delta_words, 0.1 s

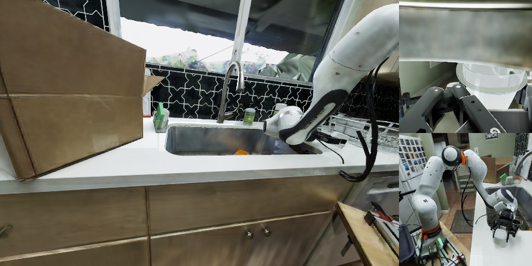R 694 163 564, 98 5 -18, 18 1 98, 56. Camera 460, 3 33 94, 100 -10 0

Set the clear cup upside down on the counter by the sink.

R left 1 down 8 near 3 tipaway 1 cw 2 tipleft 1 close 40
